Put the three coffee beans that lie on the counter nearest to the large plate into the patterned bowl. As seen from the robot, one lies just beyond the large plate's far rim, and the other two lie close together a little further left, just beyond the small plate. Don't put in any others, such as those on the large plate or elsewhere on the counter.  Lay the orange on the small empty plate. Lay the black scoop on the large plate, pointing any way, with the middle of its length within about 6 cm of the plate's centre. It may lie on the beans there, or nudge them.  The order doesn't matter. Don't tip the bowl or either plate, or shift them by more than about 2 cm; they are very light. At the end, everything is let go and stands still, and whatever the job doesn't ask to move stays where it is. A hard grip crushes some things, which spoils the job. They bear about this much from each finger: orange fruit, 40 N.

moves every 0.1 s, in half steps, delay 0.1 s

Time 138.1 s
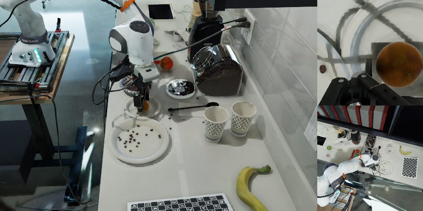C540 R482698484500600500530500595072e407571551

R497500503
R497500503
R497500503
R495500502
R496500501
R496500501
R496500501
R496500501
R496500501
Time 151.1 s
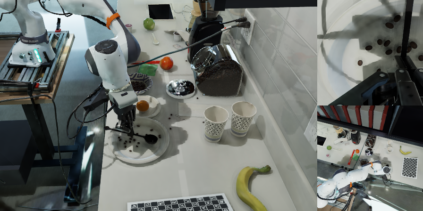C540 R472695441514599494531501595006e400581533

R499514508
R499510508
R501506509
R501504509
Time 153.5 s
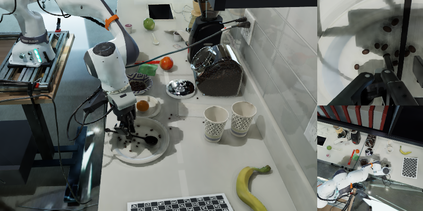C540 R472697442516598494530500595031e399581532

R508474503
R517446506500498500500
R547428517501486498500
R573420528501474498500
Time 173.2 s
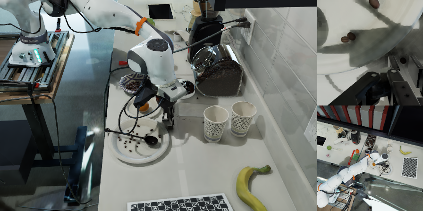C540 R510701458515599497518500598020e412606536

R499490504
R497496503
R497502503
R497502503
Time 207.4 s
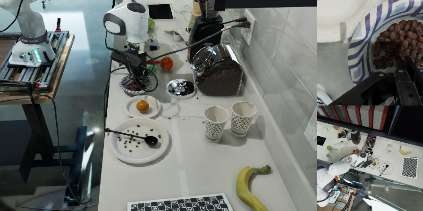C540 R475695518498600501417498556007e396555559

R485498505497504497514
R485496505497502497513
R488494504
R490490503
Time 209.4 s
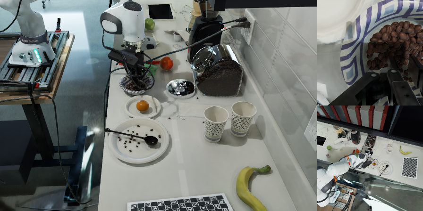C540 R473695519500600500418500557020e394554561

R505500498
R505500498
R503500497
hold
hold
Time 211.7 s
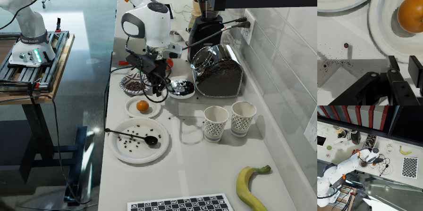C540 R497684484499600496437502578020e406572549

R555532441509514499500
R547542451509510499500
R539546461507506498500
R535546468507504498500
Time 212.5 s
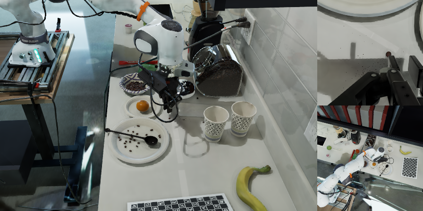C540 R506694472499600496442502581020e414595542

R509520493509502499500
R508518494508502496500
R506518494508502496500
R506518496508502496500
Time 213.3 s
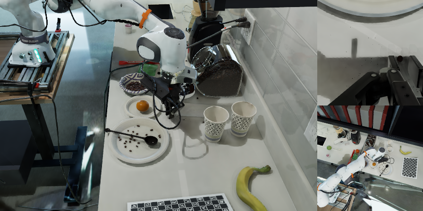C540 R508699470498600496442502581020e415604540

R499500502510502497500
R499498504510502497500
R499500504510502497500
R499500502507502498500
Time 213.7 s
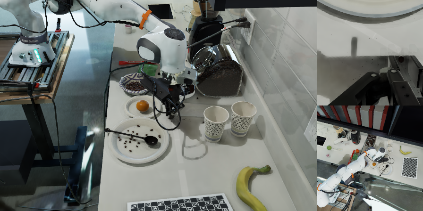C540 R509699470499600497442502582020e415605540

hold
R503502503
R503502503
hold
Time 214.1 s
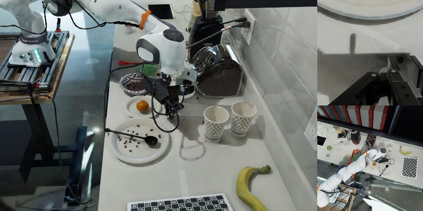C540 R508699470499600500443500582020e414606539

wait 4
R498502499
R498506499
R498508499
R500510500
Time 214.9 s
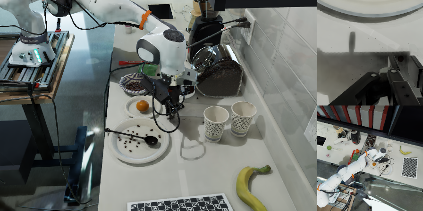C540 R509699470499600500443500582020e415607539

R500512500
R501512498
R503512497
R503512497
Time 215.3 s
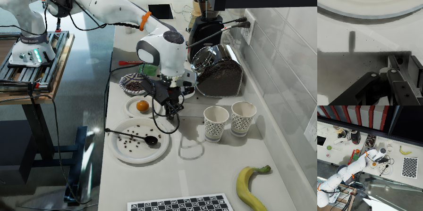C540 R508701470499600500443499582020e415607539

R503510497
R503506497
R503502497
R503502497
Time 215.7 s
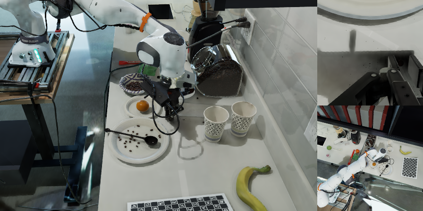C540 R508702470499600500443499582020e415608539

R503502497
R503502497
R503502497
R503502497
R503502497
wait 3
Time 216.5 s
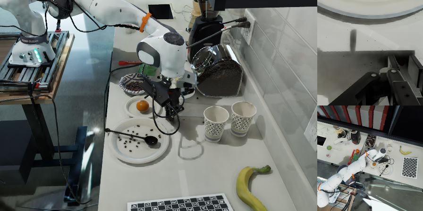C540 R509702470499600500443499582020e415609539

hold
R501500498
hold
R501500498500500500480
R501500498500500500480
R500500500500500500483e500494500
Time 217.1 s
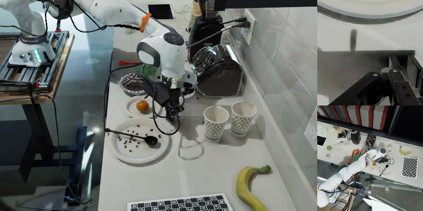C540 R509702470499600500443500582017e415609539

R498500499500500500493e500492500
R497500501500500500493
R497500501500500500493
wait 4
R497482503
R494462504
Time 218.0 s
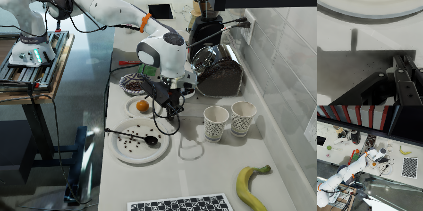C540 R509702469500600499443500582007e415609538

R494436506
R491412507
R488424509
R485446512
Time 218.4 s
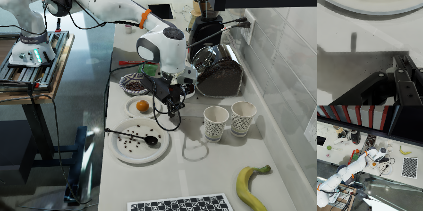C540 R510696468502600498443502582007e414606539

R482472515504500506493
R479488516504500506493
R482492515504500506493
R485490514504500506493
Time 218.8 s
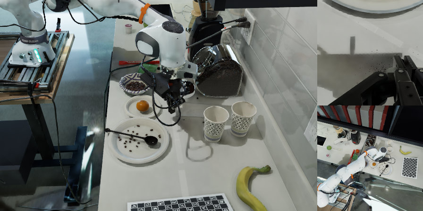C540 R510692469502600498443502582007e414602539

R490486511
R493486508
R496492505
R499498504
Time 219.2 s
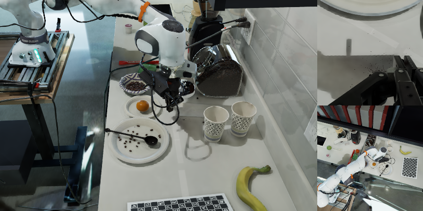C540 R508691470500600500443500582007e414600539

R501502503
R502504501
R502504501
R503502499
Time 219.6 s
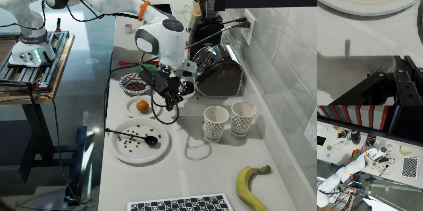C540 R508690470499600500443499582007e414599539

hold
R503502497
R503502497
R503502497
R503502497
R487484519
R473468539
R457462561
R442456579
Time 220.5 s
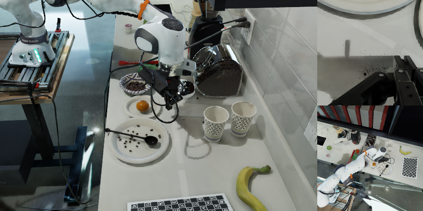C540 R507690472499600500443499582007e413595541

R431460586
R423472591
R418482592
R418490592
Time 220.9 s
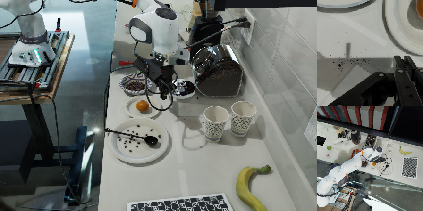C540 R501685483499600501442499581007e409579546

R418492592
R420492593
R423490591
R424490590495502496493
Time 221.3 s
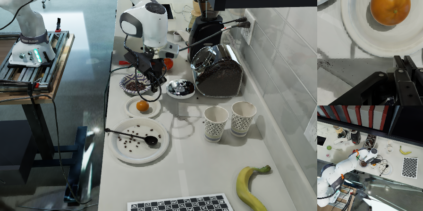C540 R492686495498600502442497581007e404567553

R426490588495502496493
R429490587495502496493
R436502579495504496493
R444512567495504496493
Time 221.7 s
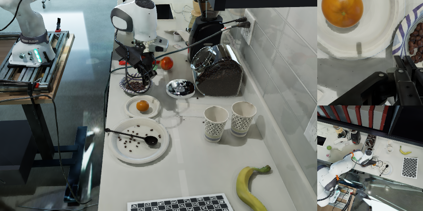C540 R482686508498600502442497581007e398558558

R455518554495502496493
R464518542495502496493
R477512528495502496493
R486508521495502496493
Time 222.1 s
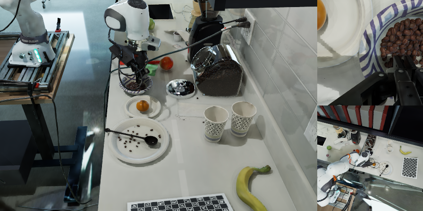C540 R476690515498600502442497581007e395554561

R493506514495502496493
R498506512495502496493
R500508511495502496493
R500508511496502494493
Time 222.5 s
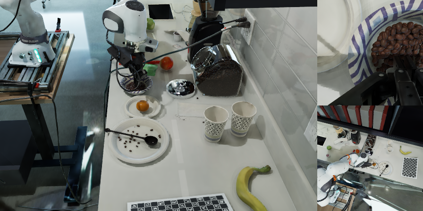C540 R473693518497600502442497582007e395554562

R501510509496502494493
R503512510495502496493
R506508508
R508504507
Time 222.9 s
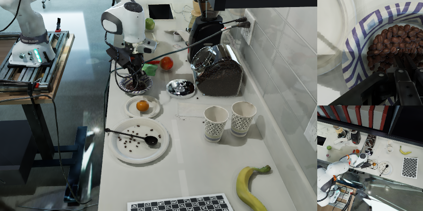C540 R472695518498600501442498582007e395554562

R511500504495502496493
R510500501495502496493
R511500500495502496514
R511500500495500496513
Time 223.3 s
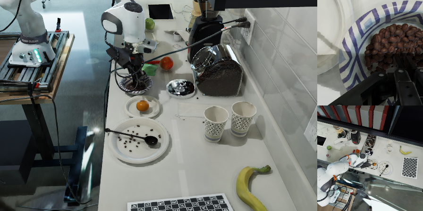C540 R472695519498600501443498582007e395554562

R508500501497500497513
R504500501
hold
hold
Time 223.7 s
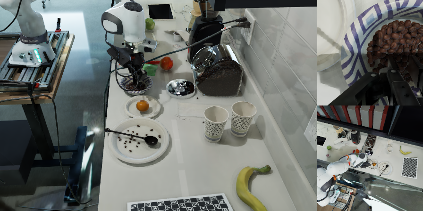C540 R473695519499600500443500582020e396554562

hold
hold
hold
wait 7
R500466500500500500540
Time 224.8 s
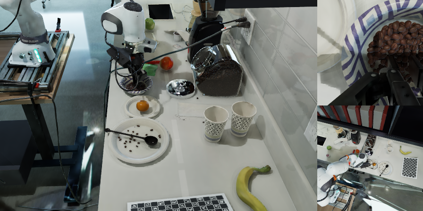C540 R473695519500600500443500582020e395554563

R499432502500500500540
R489390507500500500540
R474358514501500503540
R449346524501500503540
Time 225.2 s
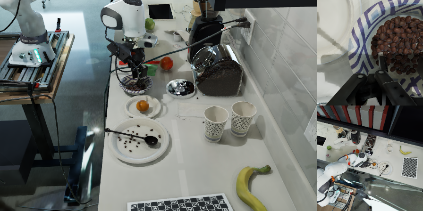C540 R474687519501600499443502582047e391551564

R428346534503500503536
R413362541503502503526
R405374545502502505517
R426416535501502504507
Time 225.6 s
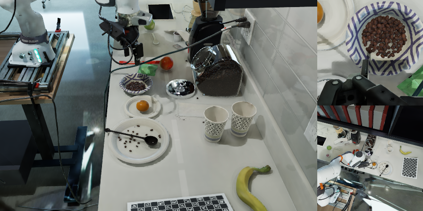C540 R468666522501600499442501582084e377542571

R449452524
R469484515
R481500510
R489504507
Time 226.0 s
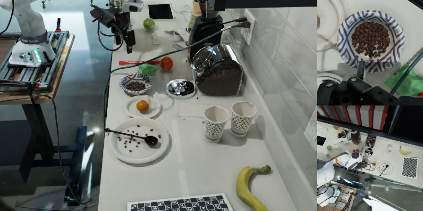C540 R461657525501600498442502582088e367538575

R495500502
hold
R502496501
R504496499
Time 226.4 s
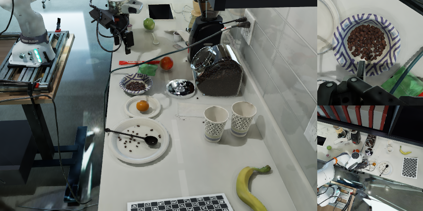C540 R460658526499600499443500582088e367538575

R504494499
R504494499
R504496499
R503498499
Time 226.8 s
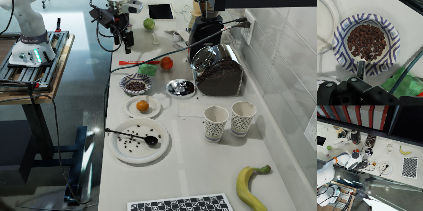C540 R460658526499600499443500582088e367538575

hold
hold
hold
hold
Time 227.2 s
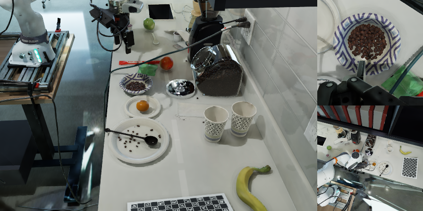C540 R460657525499600499443500582088e367538575

hold
hold
hold
hold
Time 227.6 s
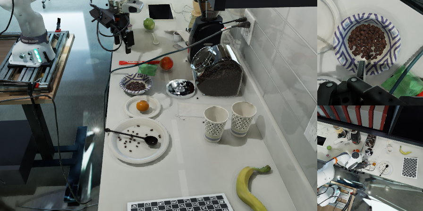C540 R460657525499600499443500582088e367538575

hold
hold
hold
hold
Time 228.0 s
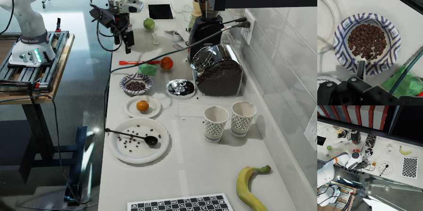C540 R460657525499600499443500582088e367538575

done
